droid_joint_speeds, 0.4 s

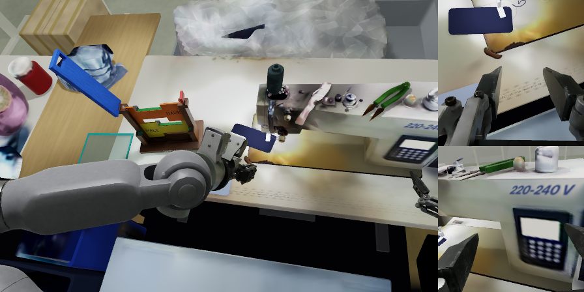R joints -98 65 72 134 39 -33 -24, 421 -338 220, 93 24 -27, 25 -97 -1, 88. L joints 121 44 -89 -127 -141 21 -46, 443 64 180, 46 -27 -84, -43 -90 5, 43. Camera 154 -2 870, 44 18 -88, 8 -98 -16

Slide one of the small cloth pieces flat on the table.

[0.00, 0.00, 0.00, 0.00, 0.00, 0.00, 0.00, 0.00, 0.08, -0.11, 0.14, 0.05, 0.09, 0.05, 0.02, 0.50]
